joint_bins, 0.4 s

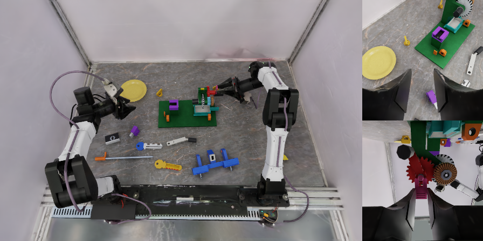R joints -1 139 116 -70 -60 86, 462 -144 127, -2 87 -50, -100 -3 0, 21. L joints 13 73 45 -6 57 30, 344 248 189, 62 -72 -30, -76 -65 -1, 40. Camera -160 0 962, 48 4 -88, 2 -100 -3

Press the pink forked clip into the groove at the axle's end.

128 133 124 134 135 128 0 128 128 128 128 128 128 119
